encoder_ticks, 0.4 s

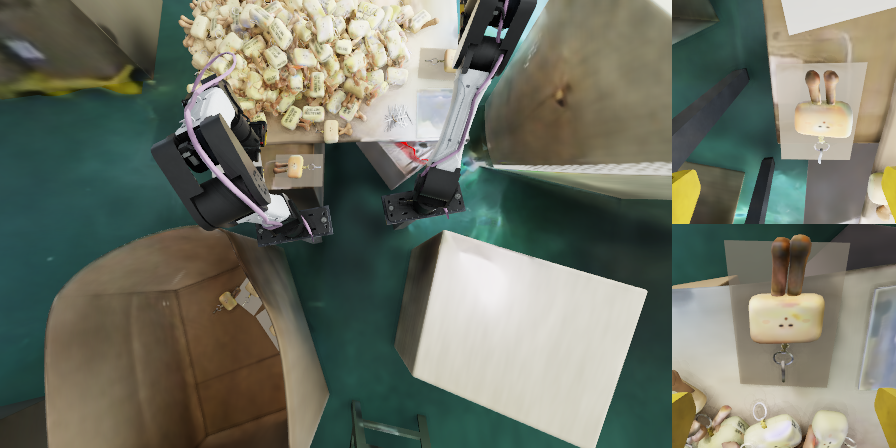R joints -25 157 145 -75 -1 79, 477 -401 133, 5 -1 -100, -97 24 -5, 94. L joints 15 84 46 -56 -1 -65, 196 234 177, -8 0 -100, 98 -18 -8, 94. Camera -115 23 866, 14 5 -99, -16 -98 -8
1760,3829,3695,1190,2039,2943,94,2218,3009,2571,1409,2036,1311,94

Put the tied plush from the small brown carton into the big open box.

1760,3829,3695,1190,2039,2943,94,2009,3098,2508,1599,2031,1130,94
